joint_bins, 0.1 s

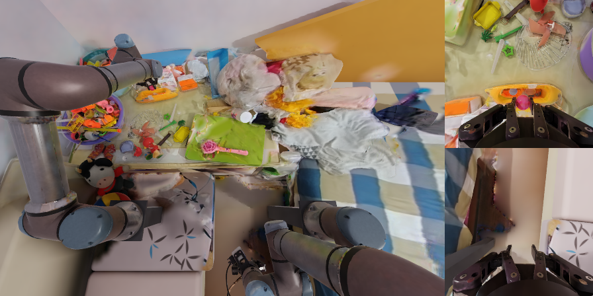R joints 189 -62 146 -174 -90 95, -186 -106 564, 0 0 -100, -9 100 0, 51. L joints 83 -36 73 -127 -90 -16, 766 453 590, 0 0 -100, -17 99 0, 33. Camera 73 2 1429, 32 0 -95, 0 -100 0

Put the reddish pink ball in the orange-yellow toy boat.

128 128 128 128 128 128 148 128 131 128 125 128 128 24
